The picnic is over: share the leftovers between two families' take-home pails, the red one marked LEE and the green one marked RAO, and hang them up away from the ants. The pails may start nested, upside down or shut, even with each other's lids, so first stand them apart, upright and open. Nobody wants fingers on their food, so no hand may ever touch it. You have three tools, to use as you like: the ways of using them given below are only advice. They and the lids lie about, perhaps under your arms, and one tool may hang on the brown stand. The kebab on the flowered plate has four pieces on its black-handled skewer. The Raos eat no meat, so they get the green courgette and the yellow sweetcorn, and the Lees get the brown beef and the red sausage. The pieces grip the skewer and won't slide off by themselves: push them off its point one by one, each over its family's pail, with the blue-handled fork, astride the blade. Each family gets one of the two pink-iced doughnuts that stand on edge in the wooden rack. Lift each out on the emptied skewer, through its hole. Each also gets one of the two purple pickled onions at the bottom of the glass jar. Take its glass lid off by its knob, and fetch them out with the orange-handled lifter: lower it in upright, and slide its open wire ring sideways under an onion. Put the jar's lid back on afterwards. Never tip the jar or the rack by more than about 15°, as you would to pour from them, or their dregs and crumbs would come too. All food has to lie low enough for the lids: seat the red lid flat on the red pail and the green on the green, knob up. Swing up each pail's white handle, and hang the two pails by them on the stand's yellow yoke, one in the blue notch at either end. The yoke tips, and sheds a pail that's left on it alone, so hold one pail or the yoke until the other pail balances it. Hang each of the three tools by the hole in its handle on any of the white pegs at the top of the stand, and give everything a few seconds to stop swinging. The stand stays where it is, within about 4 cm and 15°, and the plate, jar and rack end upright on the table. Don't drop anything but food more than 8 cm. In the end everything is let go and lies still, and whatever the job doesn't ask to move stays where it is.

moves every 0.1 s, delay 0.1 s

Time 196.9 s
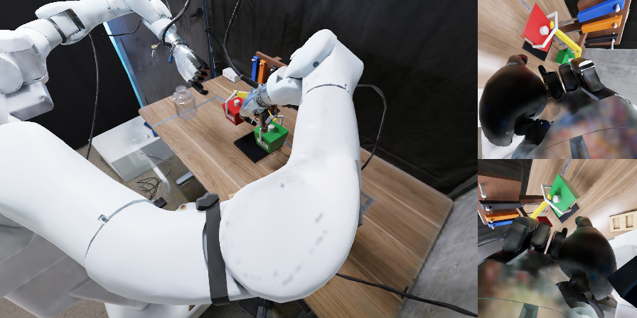C549 R515607380532591525561500421029e506545270 L463608441543584532561499420029e351552450

hold
hold
hold
hold
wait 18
done
